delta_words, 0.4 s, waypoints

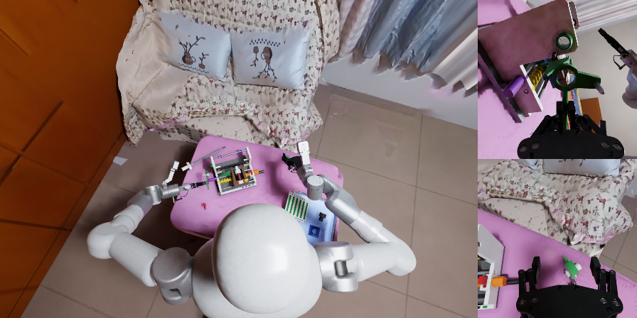R 238 1034 439, -16 57 81, 98 -1 20, 69. L -182 1140 333, 94 18 29, 26 -94 -24, 7. Camera 1262, -1 93 37, 100 2 0

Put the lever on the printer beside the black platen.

R right 0 open 1 L left 2 up 3 away 24 tipnear 1 ccw 5 tipright 10 close 7
